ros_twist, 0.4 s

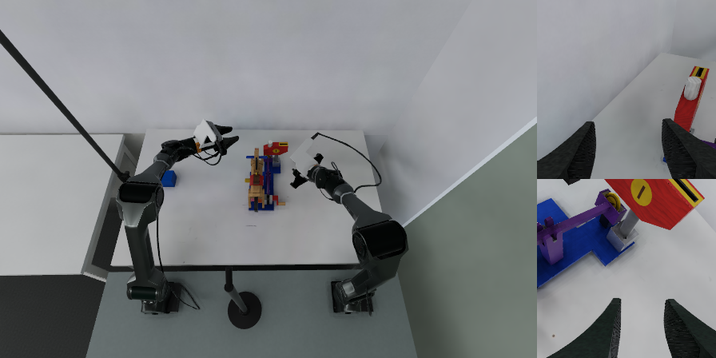R 412 -157 136, 63 30 -72, 68 -66 31, 33. L 525 88 182, 51 -83 -23, -85 -53 -1, 50. Camera -120 -36 980, 50 -1 -87, 0 -100 1

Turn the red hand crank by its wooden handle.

right_twist: {linear: {x: -0.064, y: 0.020, z: -0.026}, angular: {x: -0.19, y: 0.31, z: 0.57}}
right_gripper: {position: 0.032}
left_twist: {linear: {x: 0.000, y: 0.000, z: 0.000}, angular: {x: 0.00, y: 0.00, z: 0.00}}
left_gripper: {position: 0.050}
